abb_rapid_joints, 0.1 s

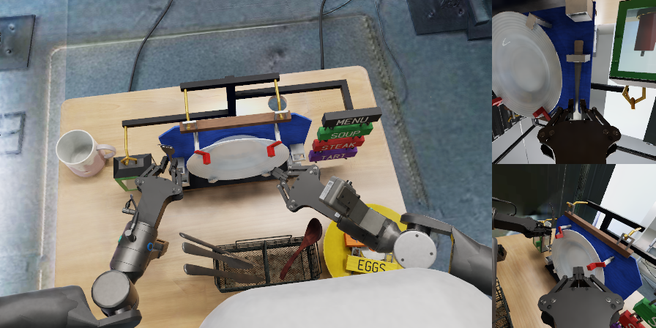R joints 8 66 -61 -126 24 -7 -17, 335 -44 224, 68 71 -17, 73 -63 26, 0. L joints -54 65 117 -119 132 32 -51, 397 150 183, 91 -36 -18, 37 93 0, 11. Camera 96 43 912, 36 -5 -93, -13 -99 0
T_ROB_R: MoveAbsJ [8.0,65.8,-61.2,-125.9,23.5,-6.9,-16.8], vmax, fine, tool0;
T_ROB_R: g_MoveTo 0.0;
T_ROB_L: MoveAbsJ [-53.6,65.2,117.0,-119.2,132.4,31.6,-50.9], vmax, fine, tool0;
T_ROB_L: g_MoveTo 11.4;

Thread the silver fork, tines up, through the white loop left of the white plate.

T_ROB_L: MoveAbsJ [-52.9,64.2,117.1,-117.8,132.7,32.4,-51.2], vmax, fine, tool0;
T_ROB_L: g_MoveTo 0.0;
